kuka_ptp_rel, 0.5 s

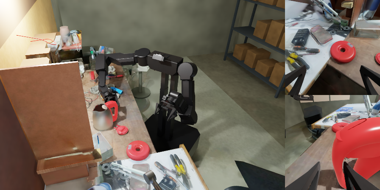R joints -73 61 102 -96 -67 30 -15, 533 -165 107, 31 92 -22, 94 -33 -7, 42. L joints 23 -17 0 129 17 4 -87, 551 238 210, 88 -7 -46, -12 -99 -7, 99. Torso joints 100. Base. Camera 1467 718 1077, -68 -47 -56, -57 82 0

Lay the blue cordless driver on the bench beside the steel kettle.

R: PTP_REL {A1 -1.77, A2 8.59, A3 0.33, A4 0.07, A5 2.82, A6 7.27, A7 0.16}
R: GRIP(50.9)
SET_base({forward 0.0, left -0.1, turn_left -0.06})
